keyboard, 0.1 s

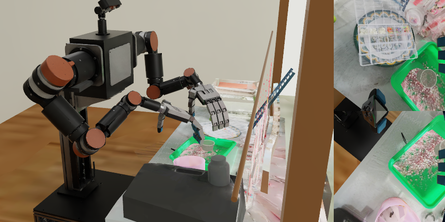R 21 732 1688, -33 94 -4, -91 -31 27, 141, tips -102 -34 149, -164 -201 127, -135 -219 125, -104 -236 124. L 189 742 1929, -2 97 24, 81 16 -56, 144, tips -104 36 147, -157 205 127, -126 221 126, -95 235 127. Camera 868, 0 34 94, 100 0 0

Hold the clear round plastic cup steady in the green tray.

R> w1 x1
